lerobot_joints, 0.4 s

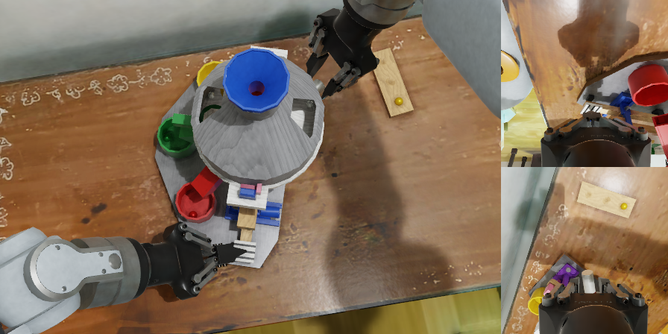R joints 30 80 -105 42 -129 -18 72, 601 -81 93, -17 25 -95, -83 -55 0, 31. L joints 14 -31 52 -112 137 -26 -24, 381 24 47, 16 -68 -71, 97 23 1, 0. Camera 308 -7 864, 23 2 -97, 0 -100 -2
{"right_j1.pos": 30.4, "right_j2.pos": 80.0, "right_j3.pos": -104.9, "right_j4.pos": 41.9, "right_j5.pos": -129.5, "right_j6.pos": -18.2, "right_j7.pos": 71.8, "right_grip.pos": 30, "left_j1.pos": 14.4, "left_j2.pos": -30.6, "left_j3.pos": 51.7, "left_j4.pos": -111.6, "left_j5.pos": 136.6, "left_j6.pos": -26.3, "left_j7.pos": -23.6, "left_grip.pos": 0}

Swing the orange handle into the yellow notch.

{"right_j1.pos": 29.7, "right_j2.pos": 80.2, "right_j3.pos": -105.0, "right_j4.pos": 42.3, "right_j5.pos": -129.6, "right_j6.pos": -17.7, "right_j7.pos": 71.0, "right_grip.pos": 30, "left_j1.pos": 14.8, "left_j2.pos": -30.7, "left_j3.pos": 52.1, "left_j4.pos": -111.0, "left_j5.pos": 137.0, "left_j6.pos": -26.0, "left_j7.pos": -23.5, "left_grip.pos": 0}
